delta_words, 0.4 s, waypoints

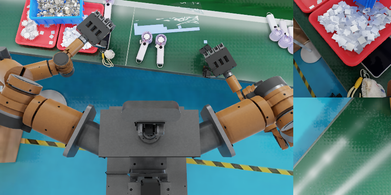R 370 1340 544, -2 98 21, -12 21 -97, 81, tips -96 -72 151, -125 -151 153, -101 -171 151, -37 -90 43, -19 -109 35. L -221 1243 649, -8 99 7, 8 -7 99, 63, tips -95 71 152, -112 136 153, -88 155 151, -37 90 42, -19 109 35. Camera 1358, 1 97 23, 100 -1 0

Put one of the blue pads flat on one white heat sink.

R up 13 away 9 tipaway 0 close 1t500502502m500500500r500500500l500500501 L right 0 tipaway 0 close 1t501501499i500500500m500500500r500500500l500500500
